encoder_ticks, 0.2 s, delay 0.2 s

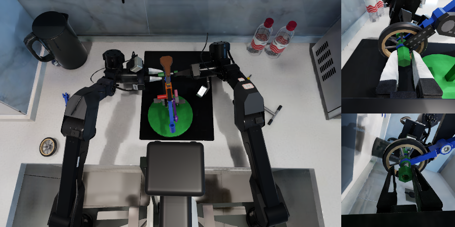R joints 11 150 -138 18 79 -156, 514 -54 134, -7 100 -5, -35 2 94, 19. L joints -17 140 -111 -14 -67 31, 509 16 136, 4 -99 -15, -100 -4 -1, 16. Camera 74 -20 929, 32 0 -95, -4 -100 -1
2175,3756,478,2251,2952,277,19,1858,3638,788,1888,1284,2400,16

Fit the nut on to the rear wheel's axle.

2175,3754,475,2249,2949,276,0,1858,3638,788,1888,1284,2400,0
